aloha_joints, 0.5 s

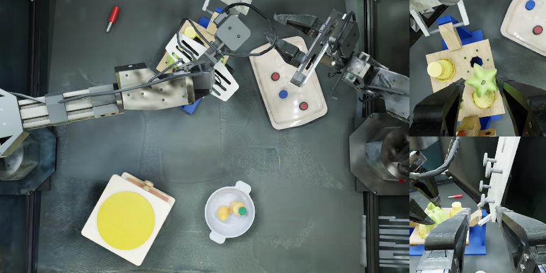R joints -45 -15 60 -19 -44 11, 244 -142 221, 51 86 -7, 86 -51 4, 31. L joints 13 21 -10 29 60 -45, 203 -21 154, 48 -23 -85, -64 -75 -16, 38. Camera -7 -7 856, 6 0 -100, 0 -100 0
[0.231, 0.375, -0.167, 0.500, 1.045, -0.791, 0.60, -0.784, -0.261, 1.048, -0.330, -0.765, 0.200, 0.48]

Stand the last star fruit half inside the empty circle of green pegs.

[0.330, 0.442, -0.149, 0.416, 0.905, -0.914, 0.00, -0.903, -0.038, 0.944, -0.409, -0.967, 0.361, 0.47]
